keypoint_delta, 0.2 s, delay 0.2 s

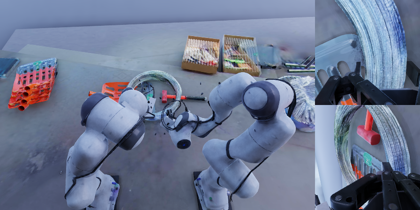R 46 989 606, -19 51 84, 10 86 -50, 0. L -108 1066 627, 20 97 13, -28 19 -94, 74. Camera 1093, -2 83 56, 100 2 0

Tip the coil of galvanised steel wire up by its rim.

R500500500499496502501504498 L500504501510499493509498502
